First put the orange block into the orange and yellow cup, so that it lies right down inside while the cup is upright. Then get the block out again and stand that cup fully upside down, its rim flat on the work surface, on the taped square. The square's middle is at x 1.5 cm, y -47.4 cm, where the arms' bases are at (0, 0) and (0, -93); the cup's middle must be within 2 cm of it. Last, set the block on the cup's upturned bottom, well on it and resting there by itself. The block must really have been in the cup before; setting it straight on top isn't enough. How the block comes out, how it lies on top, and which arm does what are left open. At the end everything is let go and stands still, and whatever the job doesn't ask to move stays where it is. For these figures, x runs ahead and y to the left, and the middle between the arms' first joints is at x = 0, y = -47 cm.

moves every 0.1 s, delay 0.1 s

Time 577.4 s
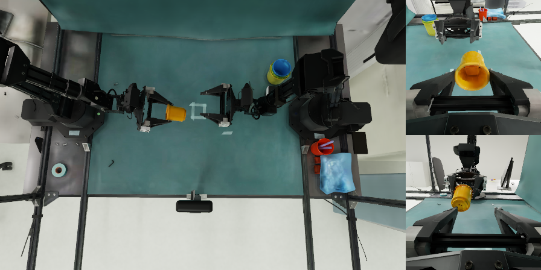C580 R498705317401485502502499600066 L474704309595529493493499400055

R494499497 L502505514500496496490
R495498498 L501504513501497496490
R495497498 L501505512500497497490
R495498498 L501504511500497497490
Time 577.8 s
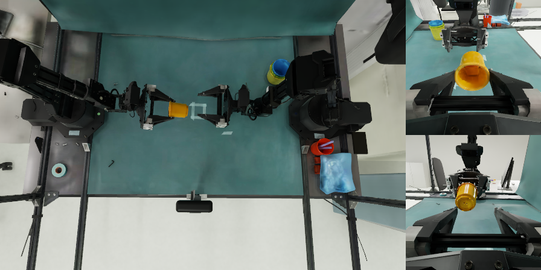C580 R496707317401485502502499600066 L476705312597523496496500400055

R495497498499499503500 L501505511500497497490
R497496498 L501503508500498497490
R498493498 L500503506
R500493498 L498503504
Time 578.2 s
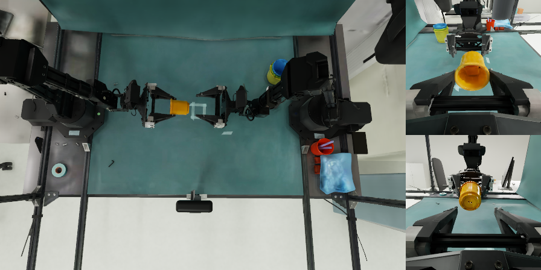C580 R494709317401484502502499600066 L477705314598518498498500400055

R500491499 L499502503
R501492498 L498503504
R500492498 L498502503
R501492498 L498502503
